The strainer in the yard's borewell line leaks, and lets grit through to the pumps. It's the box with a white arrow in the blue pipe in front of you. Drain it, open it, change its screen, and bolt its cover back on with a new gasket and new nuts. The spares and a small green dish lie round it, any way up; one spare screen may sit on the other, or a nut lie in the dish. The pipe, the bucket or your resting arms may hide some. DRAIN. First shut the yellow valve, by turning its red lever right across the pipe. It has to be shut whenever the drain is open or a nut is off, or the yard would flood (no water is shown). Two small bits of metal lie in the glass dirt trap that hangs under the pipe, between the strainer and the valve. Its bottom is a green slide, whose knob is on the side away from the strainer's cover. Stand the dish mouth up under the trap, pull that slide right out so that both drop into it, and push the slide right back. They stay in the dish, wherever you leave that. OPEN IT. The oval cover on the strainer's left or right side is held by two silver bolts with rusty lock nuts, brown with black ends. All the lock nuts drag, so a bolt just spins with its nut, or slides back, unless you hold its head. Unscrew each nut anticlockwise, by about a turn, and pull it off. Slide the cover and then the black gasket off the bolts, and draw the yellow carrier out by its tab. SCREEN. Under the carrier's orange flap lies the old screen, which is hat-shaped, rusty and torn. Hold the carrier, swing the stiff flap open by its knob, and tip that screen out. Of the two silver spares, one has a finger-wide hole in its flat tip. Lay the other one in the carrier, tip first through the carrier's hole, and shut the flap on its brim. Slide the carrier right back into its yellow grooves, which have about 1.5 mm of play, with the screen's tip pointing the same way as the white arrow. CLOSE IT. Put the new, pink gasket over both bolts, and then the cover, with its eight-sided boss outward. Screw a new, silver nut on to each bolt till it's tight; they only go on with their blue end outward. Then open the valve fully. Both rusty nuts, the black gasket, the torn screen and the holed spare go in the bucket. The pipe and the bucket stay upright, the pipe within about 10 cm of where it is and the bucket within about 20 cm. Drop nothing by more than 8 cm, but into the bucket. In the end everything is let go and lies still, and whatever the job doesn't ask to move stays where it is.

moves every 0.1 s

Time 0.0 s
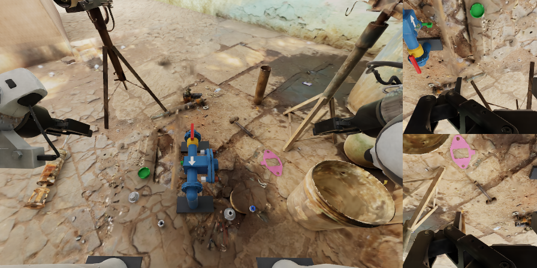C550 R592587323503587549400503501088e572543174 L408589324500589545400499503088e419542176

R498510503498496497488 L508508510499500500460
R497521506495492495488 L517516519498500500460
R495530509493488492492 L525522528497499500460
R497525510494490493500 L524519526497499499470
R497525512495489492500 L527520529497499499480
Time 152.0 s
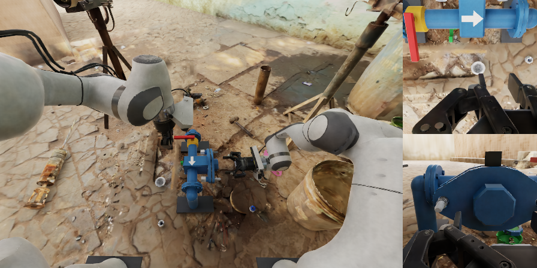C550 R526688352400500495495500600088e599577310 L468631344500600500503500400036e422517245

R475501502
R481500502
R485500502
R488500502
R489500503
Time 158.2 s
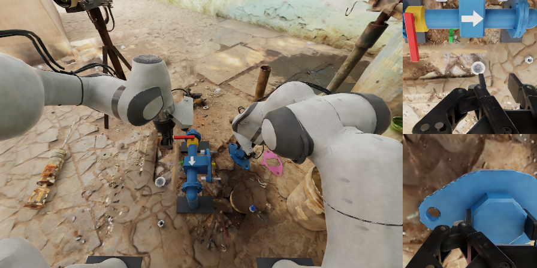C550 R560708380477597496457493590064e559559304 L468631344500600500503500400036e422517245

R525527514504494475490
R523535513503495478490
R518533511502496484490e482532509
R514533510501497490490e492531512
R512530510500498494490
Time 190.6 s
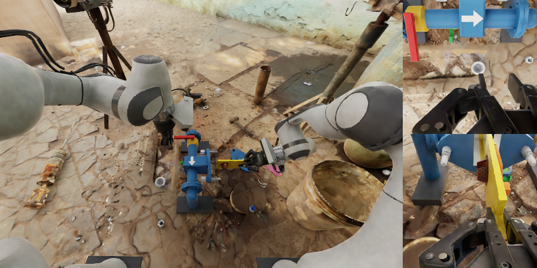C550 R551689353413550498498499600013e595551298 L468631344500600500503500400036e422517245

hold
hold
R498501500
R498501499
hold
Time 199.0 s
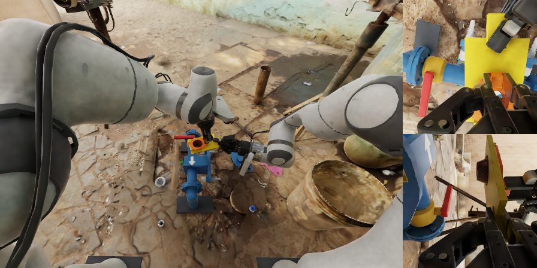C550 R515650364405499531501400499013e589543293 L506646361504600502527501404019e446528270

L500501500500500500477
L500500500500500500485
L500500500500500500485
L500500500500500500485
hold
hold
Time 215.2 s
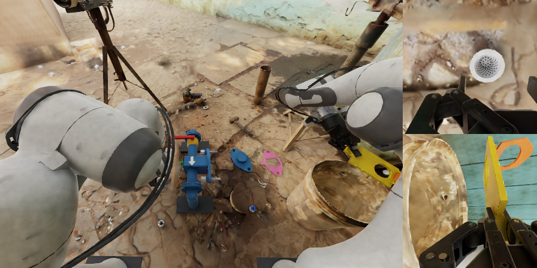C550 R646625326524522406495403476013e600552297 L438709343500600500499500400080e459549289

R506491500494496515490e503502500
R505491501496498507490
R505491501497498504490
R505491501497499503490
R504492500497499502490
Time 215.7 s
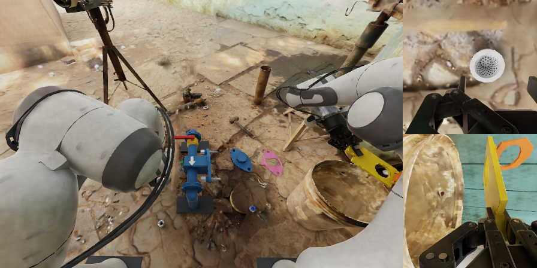C550 R647624326524522405505402479013e600552297 L438709343500600500499500400080e459549289

R503495500
R502498500
hold
hold
hold
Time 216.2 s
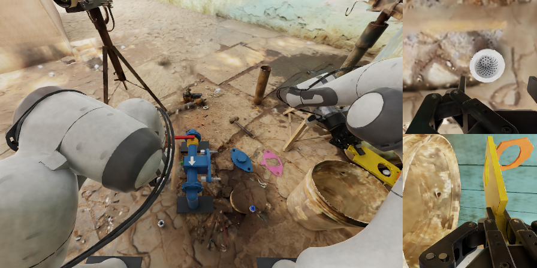C550 R648623326525520405506402481013e600552298 L438709343500600500499500400080e459549289

hold
hold
hold
hold
L499514502
L499525503
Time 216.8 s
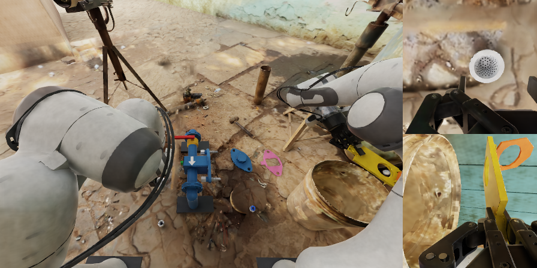C550 R648623326524520405506402480013e601552297 L438709342501600500499500400080e459549289

L498533505
L496531508
L496532509
L496530510
L497528509
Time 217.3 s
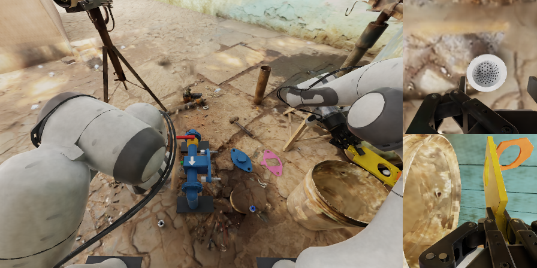C550 R648623326524520405506402480013e601552297 L439717342502600499499499400080e459555294

L497523509
L497521508
L498519508
L498519507
L498519507
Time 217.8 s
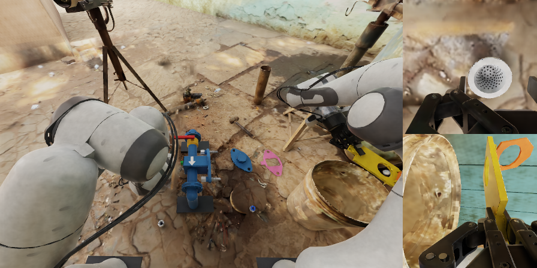C550 R648623326524520405505402480013e601552297 L439722342501600499499499400080e459559296

L497520506
L497518506
L497515506
L497512507
L497510507
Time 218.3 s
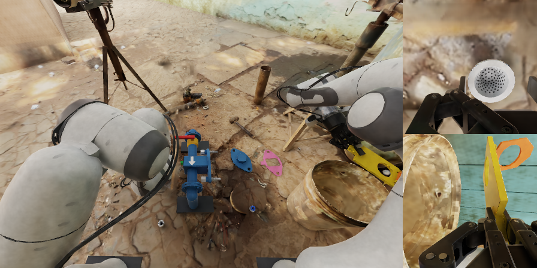C550 R648623326524520405505402480013e601552297 L438724342501600499499499400080e459561298

L498509506
L498508505
L498506503
L499504501
hold
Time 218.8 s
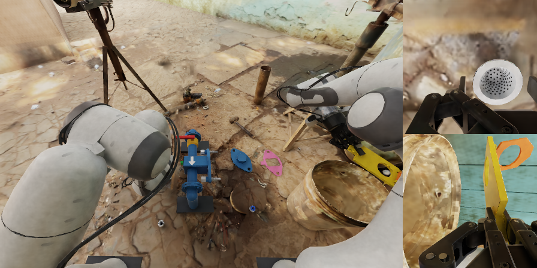C550 R648623326524520405505402480013e601552297 L438727344500600500499500400080e459564299

L500499500500500500460
L501498500500500500460
L500498500500500500460
L500498499500500500460
L500498499500500500460
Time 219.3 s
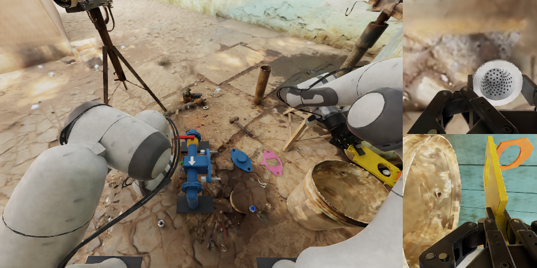C550 R648623326524520405505402480013e601552297 L438727344500600500499500400062e459564299

L500498499500500500460
L500498499500500500460
L500498499
L500498499
L500498499
L500498499
L500498499
L500498499
L500498499
L500498499
L500498499
L500499498
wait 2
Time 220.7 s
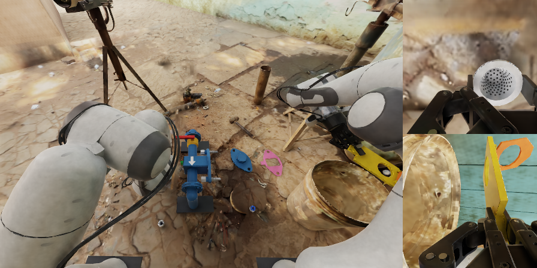C550 R648623326524520405505402480013e601552297 L438726344500600500499500400062e459564299

hold
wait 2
R485500506500507500490 L501488500
R471500512499513501490 L501476500
R465501515499516501490 L501471500
R461504522499518502490 L501464499
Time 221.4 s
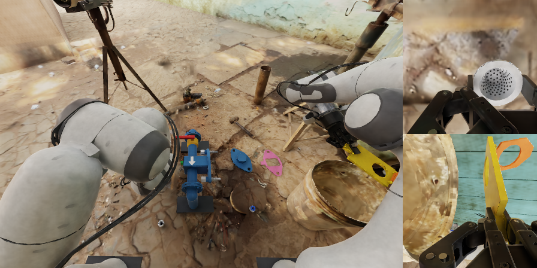C550 R640621326515520403504402481013e600554299 L437721345499600502498502400062e459560297

R459507525498521502490 L502461497
R463509524498520502490 L502465495
R463510525498521502490 L502476494497499499490
R461510526498522502490 L501487493497499499490
R465508525498520501490 L500495494497499500490
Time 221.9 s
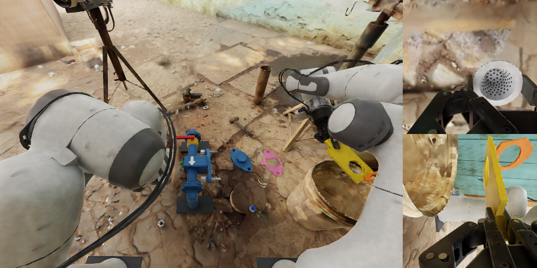C550 R626621331494518402502402482013e601564304 L438712345500600502498502400062e459551291

R463508526498520501490 L500499495497499500490
R460508527498521501490 L500501497
R464507524498518501490
R464507524498519502490
R462507524498520502490
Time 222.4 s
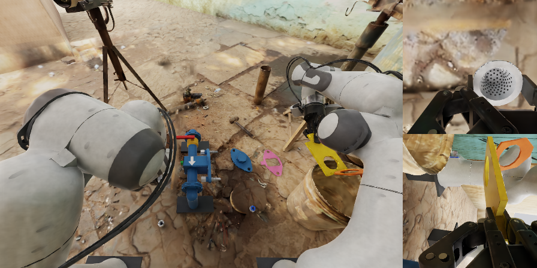C550 R609621339467515407500401484013e603574308 L438711344500600500499500400062e459551290

R466506522498518501490
R466505521498518501490
R464505521498520501490
R467507519498518501490
R468508517498518501490 L505486503
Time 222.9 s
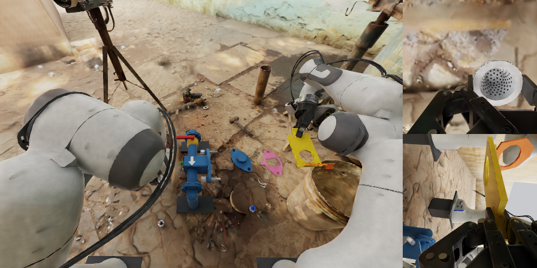C550 R596621346449512415499401486013e605576308 L438711344500600500499500400062e459551290

R467506516498518501490 L510472505
R465504516499520501490 L515460505501500500490
R473502512499516500490 L515463502
R473501511499516500490 L516460500502500499490
R471501512499517500490 L515458499
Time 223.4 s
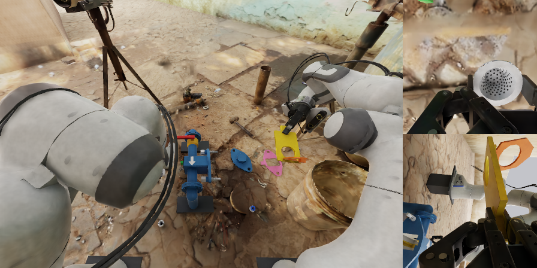C550 R584623351434510426499401488013e605570306 L442700347498600501499501400062e461544282

R466502514498520501490 L516454500
R473503510498516501490 L513462499
R473504510498517501490 L515461500501499499490
R472506512498518500490 L514459500
R469507515498520500490 L516455502
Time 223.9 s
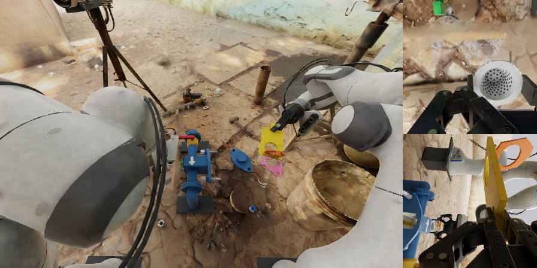C550 R573624356421507439499400490013e604563303 L447686348497600501499501400062e460535271

R475505511499516500490 L515463502501500499490
R475507511499517500490 L516462502
R473509513499518500490 L516460502502500499490e474477476
R469511515498520500490 L517455504e470475475
R475509512498516499490 L516463503502500498490
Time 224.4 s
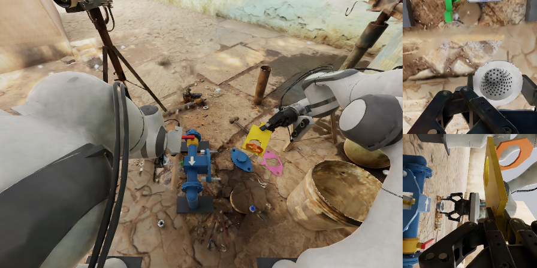C550 R563626360411504454500400492013e602557300 L452671349494600502499502400062e455528262

R475511512498516499490 L518461503502500497490
R474512514499517499490 L518459504501500497490
R471514517499519500490 L520454505
R478512514499516499490 L518462506501501497490
R478514513499516499490 L520459508502501497490
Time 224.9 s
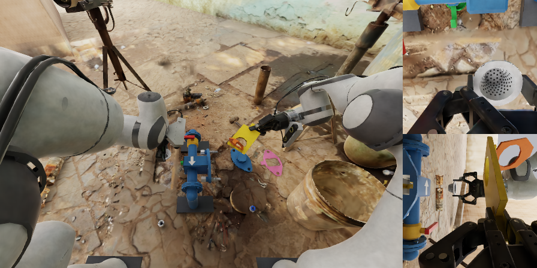C550 R553630364405502470500400495013e599552298 L456658350494600503499503400062e444522256

R477517515500518500490 L520456510502501497490
R474519517500520500490 L523451511502500497490
R480516513501516500490 L522458510502500496490
R480518512501516500490 L524457510501500494490
R479519515501517500490 L525455510500500493490e438499509
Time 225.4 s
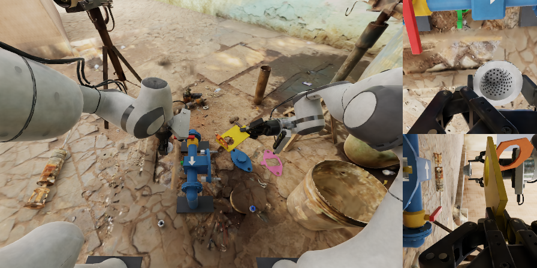C550 R544636367401500487501400498013e597549297 L461646351491599505498505400062e427519255

R477522517501519500490 L527448513501500494490e451500504
R482518514501515499490 L522453514502500495490
R481519514500516499490 L523452515503499497490
R481520516500517499490 L525451514502499498490
R478522518501519499490 L527448515
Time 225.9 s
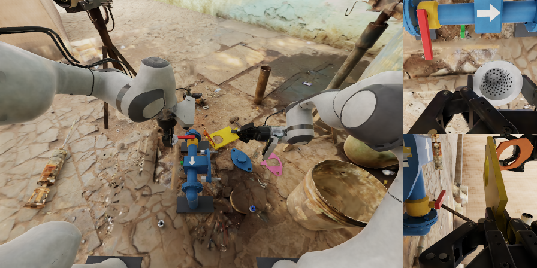C550 R535643371400498506502400500013e595549297 L468633353495600504500504400062e416519256

R483519514501515499490 L523456514503499500490
R483520514501515499490 L529459514503498500490
R482521517501517499490 L535462514502496500490
R480525520500519499490 L542462514501495500490
R485521516500515499490 L536468514501496501490
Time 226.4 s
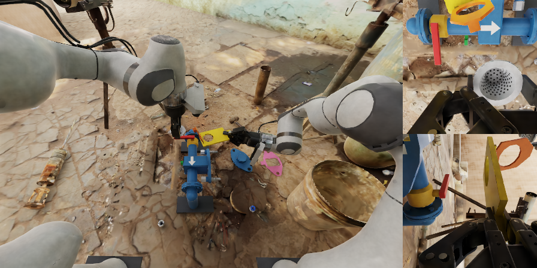C550 R527649375403497523503400501013e592548297 L476622354496600504503504400062e418519256

R492516512501509498490 L539480517502495502490
R500511511501506498490 L544490518501494502490
R505508512502505498490 L549497521501493502490
R506507512502504498490 L539499521502496504490e580518494
R506507511502504498490 L538506526502497504490e575524502
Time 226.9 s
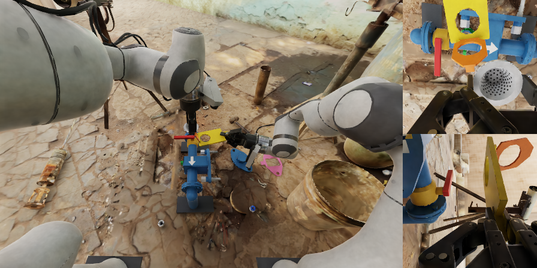C550 R524652376404498529503400501013e591549298 L491620357495600502515502401062e442521252

R505506509501503499490 L539512529501497502490
R503504507 L540515532500496499490
R502503504 L534513529
R502502503 L531514528500499498490
R501501502 L529513526
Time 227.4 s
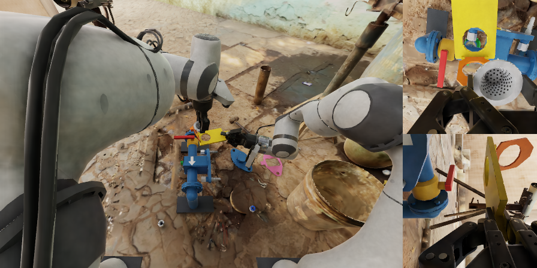C550 R525653377405498531502400500013e591549298 L500625364495600501523503403062e459528255

R501501502 L527512525500501497490
L524511523500501497490
L523509520500502496490
L521508517499502496490
L520507515499502496490
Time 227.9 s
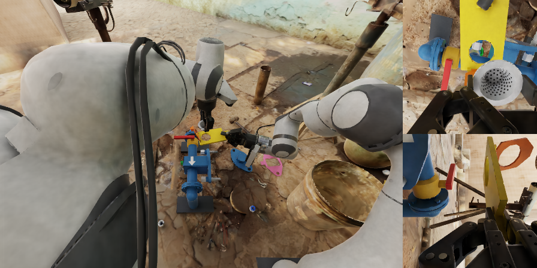C550 R525653378405498531502400500013e591550299 L504629369496600501526502403062e465533259

L519506515499503497490
L519506514500503497490
L520507514500503496490
L518506512500503496490
L516505510500503497490
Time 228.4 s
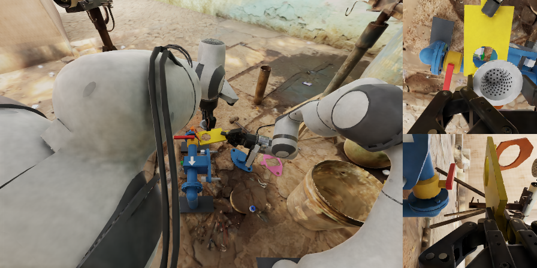C550 R525653378405498531502400500013e591550299 L506630371497600501527502404062e467535261

L515504509500504497490
L515503508500504497490
L514502507499504497490
L514502507499504497490
L511502506500503498490
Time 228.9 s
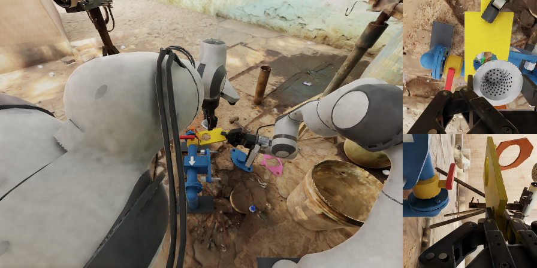C550 R525653378405498531502400500013e591550299 L508631372499600501525501403062e468537262

L507502505
L504501502
hold
hold
hold
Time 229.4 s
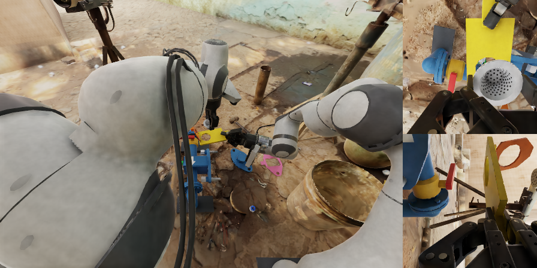C550 R525653378405498531502400500013e591550299 L510631373499600501524501403062e469538263

L498499499
L498499498
L499499498
L499499498
L499499498
L499499498
L499499498
L495513497
L491528497
L488540497
L488548499501499499490
L491544502
L495538504
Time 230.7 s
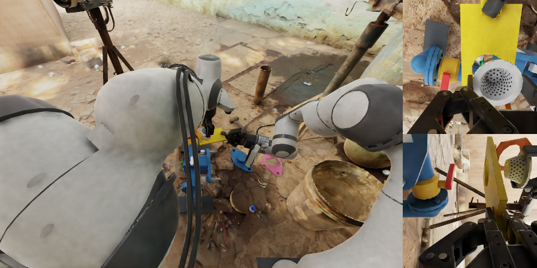C550 R525653378405498531502400500013e591550299 L506643371499600498525499403062e470539264

L498531505503500499490
L500527506503500499490
L500520506503500500490
L500513507503500500490
L500508507503501500490
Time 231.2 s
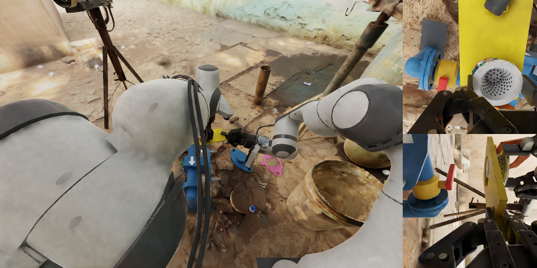C550 R525653378405498531502400500013e591550299 L505650371499600499525499403062e472541265

L501506507503501499490
L500506507503500499490
L500506506
L500506505502500500514
L500504503501500500514
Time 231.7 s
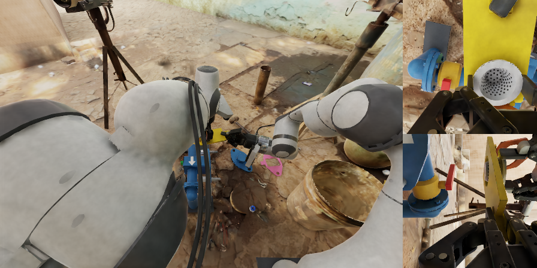C550 R525653377405498531502400500013e591550299 L505651372500600501525501403065e472542265

L500503502501500500514
L500501501500500500508
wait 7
L500492499
L500485499
L503468499
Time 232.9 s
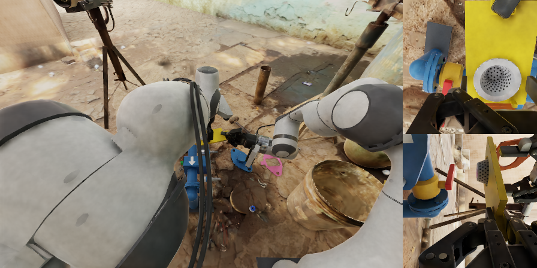C550 R525653378405498531502400500013e591550298 L506651373501600501525501403076e472542265

L504452499
L505439498
L504432497
L501449495500499503500e482483494
L497468495500498503500e487488496
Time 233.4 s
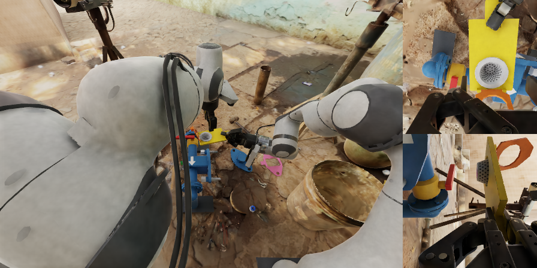C550 R525653377405498531502400500013e591550298 L509633374503600502523501403076e468537264

L495486494499498504500
L495495493499498504500
L495498494499498504500
L495498495499498504500
L496497496499499503500
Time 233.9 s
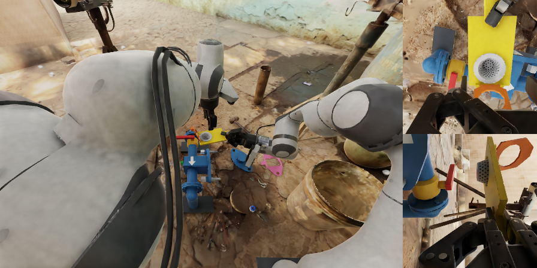C550 R525653377405498531502400500013e591550298 L508631374501600501524501403076e467536263

L498496497
L500496498
L501496499
L500498499
hold
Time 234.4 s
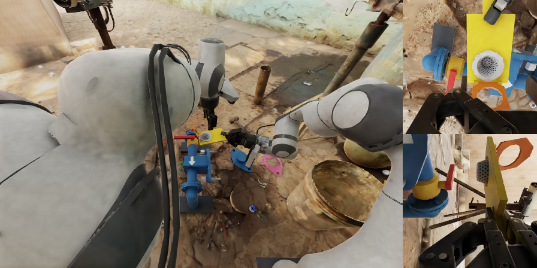C550 R525653377405498531502400500013e591550298 L508630373500600501524501403076e466536263

hold
hold
hold
L486496496500500499460
L473491492500500499460
L463487489500499498460
